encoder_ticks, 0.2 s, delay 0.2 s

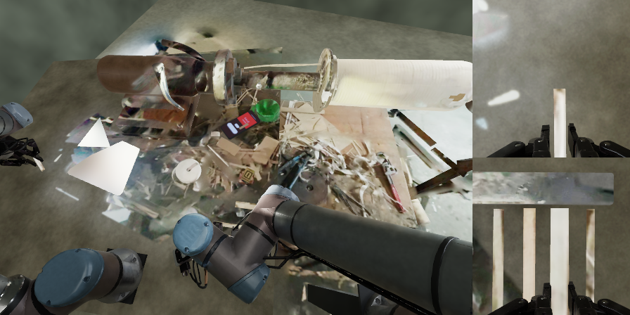R joints 152 -72 119 -137 -90 -27, 117 101 325, 0 0 -100, -100 1 0, 21. L joints 134 -60 100 -130 -90 -9, 343 924 320, 0 0 -100, -81 58 0, 23. Camera 69 -20 1053, 45 13 -88, 14 -99 -8
3773,1230,3404,495,1023,1743,21,3576,1371,3189,565,1024,1943,23

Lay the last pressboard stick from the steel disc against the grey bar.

3773,1232,3404,493,1023,1743,36,3576,1372,3189,563,1024,1943,0
